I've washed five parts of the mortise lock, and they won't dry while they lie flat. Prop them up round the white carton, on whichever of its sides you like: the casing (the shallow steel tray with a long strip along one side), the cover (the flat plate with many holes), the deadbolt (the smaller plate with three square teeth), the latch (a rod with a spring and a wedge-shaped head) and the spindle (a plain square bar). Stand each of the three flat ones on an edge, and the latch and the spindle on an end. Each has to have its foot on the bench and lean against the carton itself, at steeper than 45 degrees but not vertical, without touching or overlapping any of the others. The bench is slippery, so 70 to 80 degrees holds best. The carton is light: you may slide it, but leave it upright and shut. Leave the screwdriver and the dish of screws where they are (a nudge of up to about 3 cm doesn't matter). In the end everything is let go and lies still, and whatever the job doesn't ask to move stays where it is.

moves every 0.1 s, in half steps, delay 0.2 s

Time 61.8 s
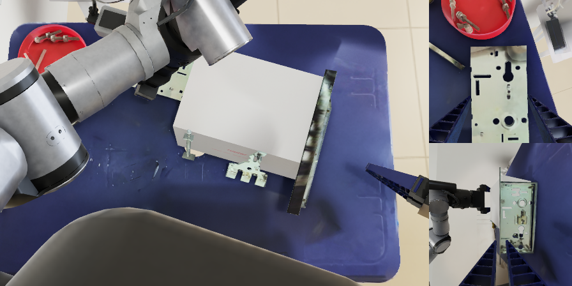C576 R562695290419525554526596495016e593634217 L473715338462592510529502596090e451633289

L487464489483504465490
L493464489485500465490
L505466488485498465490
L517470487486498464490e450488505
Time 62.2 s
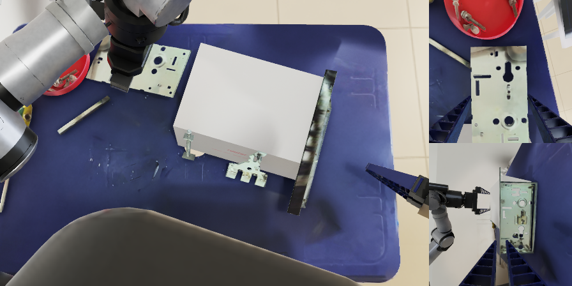C576 R562695290419525554526596495016e593634217 L470708336485599497531507595090e436633290

L526474487486498464490e456486505
L530480490489498466490
L537482490488496464490
L535486491488496464490
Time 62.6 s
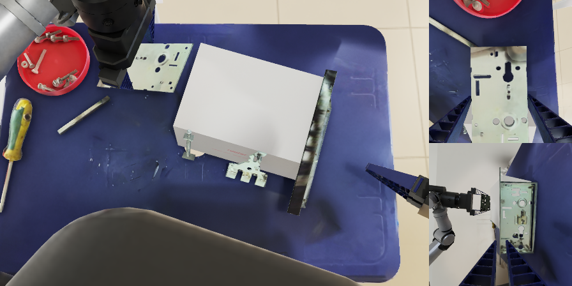C576 R562695290419525554526596495016e593634217 L476702333512598487533509594090e428632290

L535490493488494464490
L533496491490494463490
L531498492491494465490e485508490
L517500495494496479490e486500495
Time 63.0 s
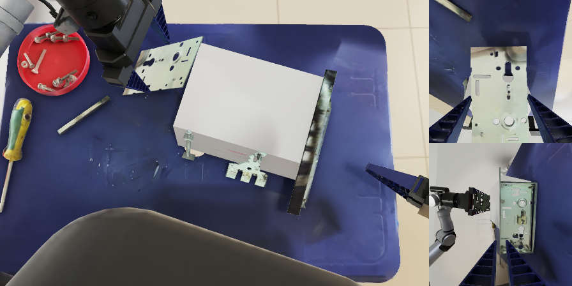C576 R562695290419525554526596495016e593634217 L484700331538590480532507594090e425634288

L508502500497496480490
L515502496495496474490
L512504497494496477490
L514502498493496475490
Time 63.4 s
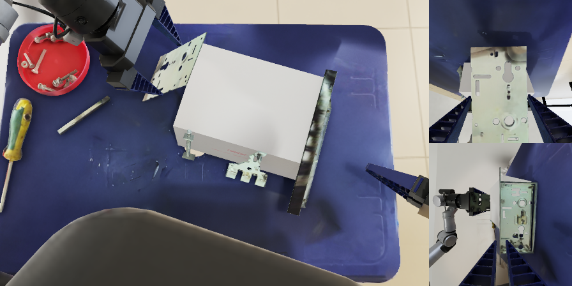C576 R562695290419525554526596495016e593634217 L487700330554581478531505595090e424635287

L512504499494496470490
L510504499496496476490
L510504499495494472490
L512502499495494464490
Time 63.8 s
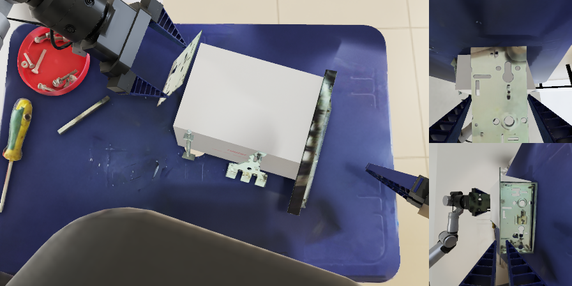C576 R562695290419525554526596495016e593634217 L489701329568569476530503595090e425636286

L506504498494494479490
L504500499497498495490
L504496501
L504498499
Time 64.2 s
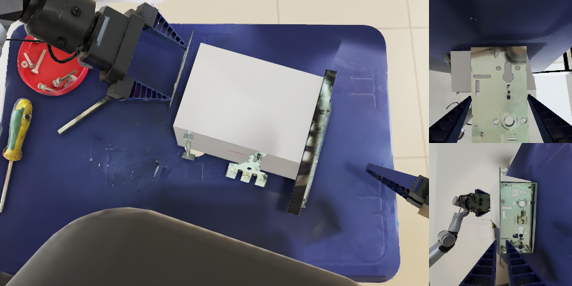C576 R562695290419525554526596495016e593634217 L490701329579557477528500596090e428636287

L504498499
hold
hold
hold
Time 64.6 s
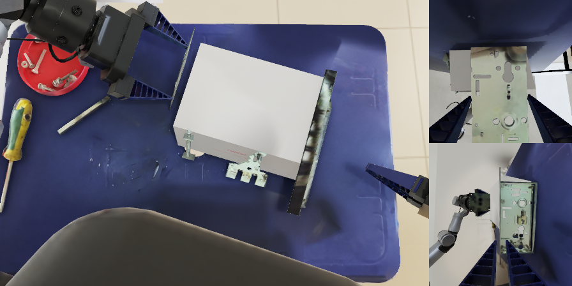C576 R562695290419525554526596495016e593634217 L491701329579557477528500596090e428635288

hold
L502504499
L505508497
L505510497
L504508499
L504506499
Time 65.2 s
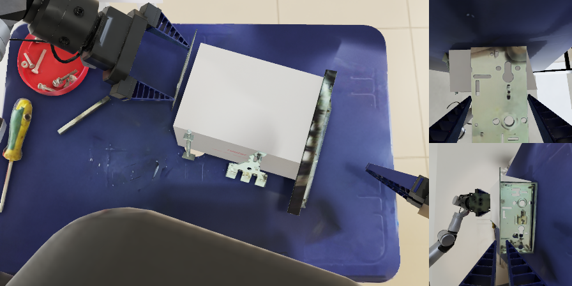C576 R562695290419525554526596495017e593634217 L492702328579557477528500596090e429635288

L506506498498502501490
L504506499e513490511
L502504499e505496503
L500504500e499504496
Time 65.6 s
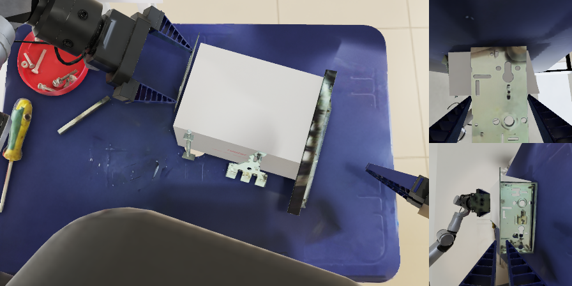C576 R562695290419525554526596495017e593634217 L493703328579557475529501596090e431634290

L501504502e499502498
L501502502e498502499
L500504500e497504495
L499506502e497504497
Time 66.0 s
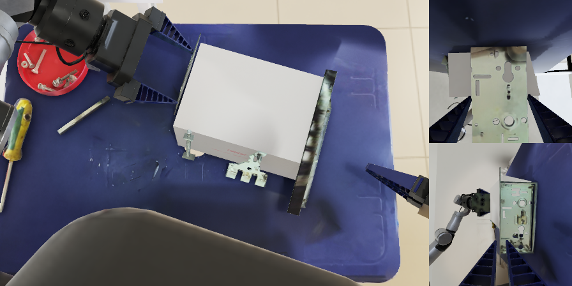C576 R562695290419525554526596495017e593634217 L493704328579557475530501596090e433632291

L500500500
L500500500
hold
hold
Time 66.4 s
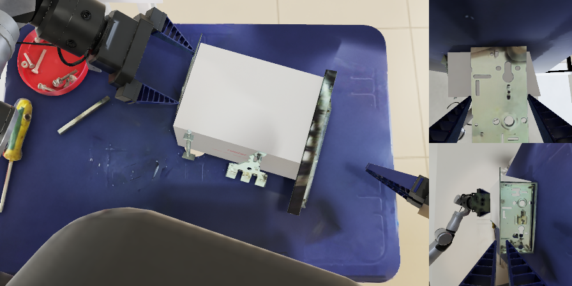C576 R562695290419525554526596495017e593634217 L493704327579557475529501596090e433632291

L499500502500500500515
L499500502500500500515e509488510
L498500501500500500512
hold
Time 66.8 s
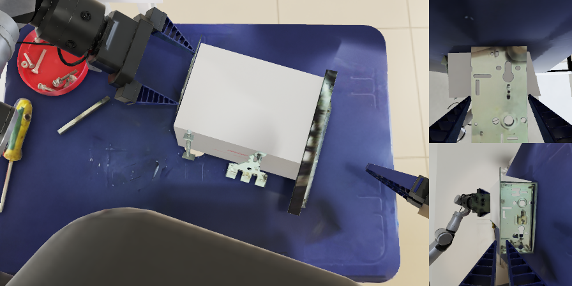C576 R562695290419525554526596495017e593634217 L493704328579556475529501596101e433632291

hold
hold
hold
hold
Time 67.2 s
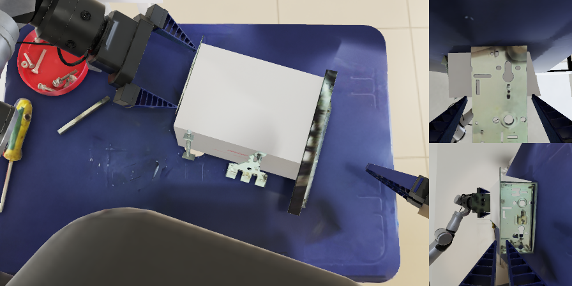C576 R562695290419525554526596495017e593634217 L493704327579557475529501596102e433632291

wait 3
L481492507
L462484512
L460484513495498512500
L469488506487498522500
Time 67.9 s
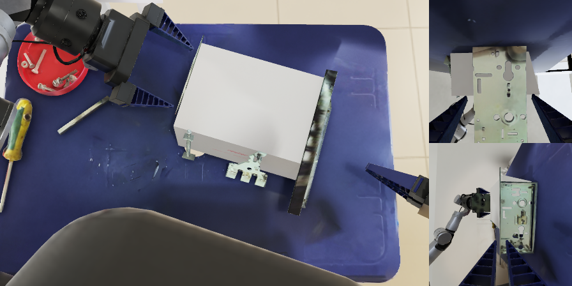C576 R562695290419525554526596495017e593634217 L489702329578557475530501595102e432631292

L471492499489500528500e475504492
L471492499488498532500
L470492496488500534460
L469492494491498536460
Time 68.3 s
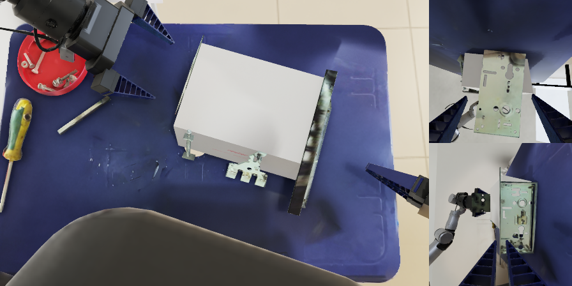C576 R562695290419525554526596495017e593634217 L483700330569567471526515595102e427631291

L467494492493496535460
L466498488495498535463
L463500487495496536475
L463500487497494536489
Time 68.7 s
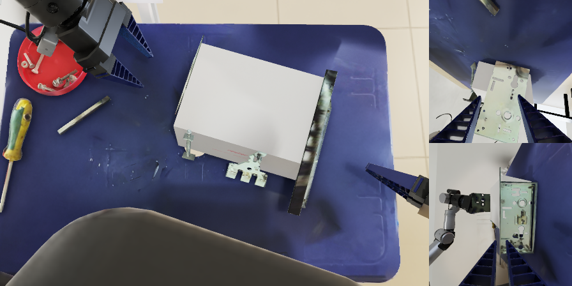C576 R562695290419525554526596495017e593634217 L475699328548581467516529594045e422630290

L462504483499494535500e473486501
L462508483499494535500e476484504
L461514484499492535500
L465512484501492535500
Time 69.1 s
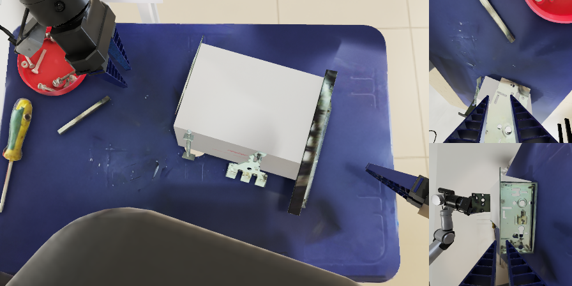C576 R562695290419525554526596495017e593634217 L467700325527590467502534594035e418629290

L463514485503490534500
L465518484503488534500
L465522484502488532500e496486507
L469524485502488532500e499482513
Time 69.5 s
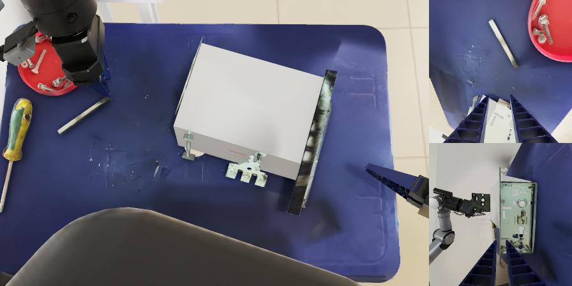C576 R562695290419525554526596495017e593634217 L459703322506595469485531594035e417627291

L469526492505486534500
L475526490506484531500
L479528489504484530500
L481528491504484530500
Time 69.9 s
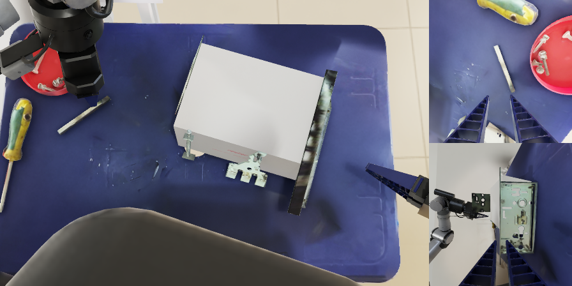C576 R562695290419525554526596495017e593634217 L452708320486595471467523591035e418626292

L490518494503490518500e518490512
L495516495502490516500e518488514
L486518504506486521500
L495518497504490515500
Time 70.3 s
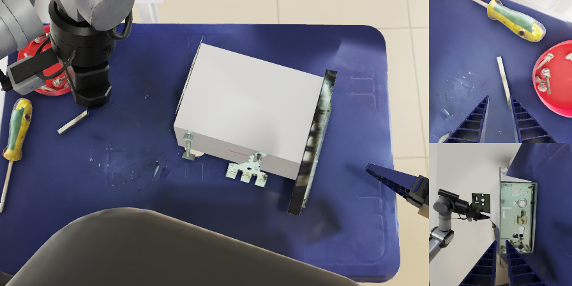C576 R562695290419525554526596495017e593634217 L448712319473592471455514588035e423627293

L495514497504490514500
L497512497502490514500
L499512496501492512500
L500510500502494508500e517490510
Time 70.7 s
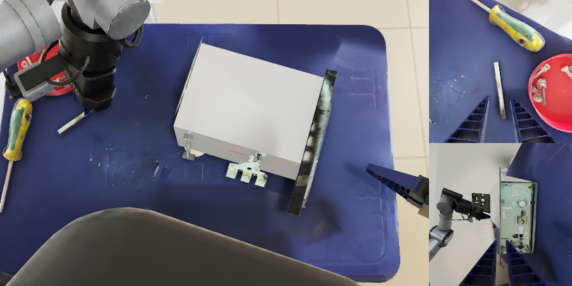C576 R562695290419525554526596495017e593634217 L447716318465589471447507584035e427627294

L500510500502494508500e517488510
L495510505504492509500
L500512500502492508500
L502506499
